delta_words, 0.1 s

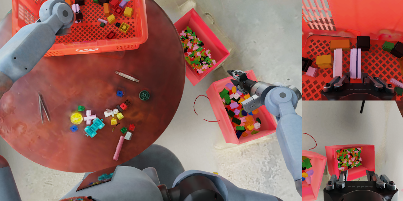R 337 1045 299, -27 80 53, -48 -59 65, 45. L -310 974 526, -8 89 44, 99 0 16, 25. Camera 1561, 0 98 18, 100 0 0

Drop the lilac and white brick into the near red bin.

R left 42 up 57 away 3 tipaway 4 ccw 4 tipleft 3 open 1 L up 29 near 2 tipaway 1 cw 2 tipright 1 close 25
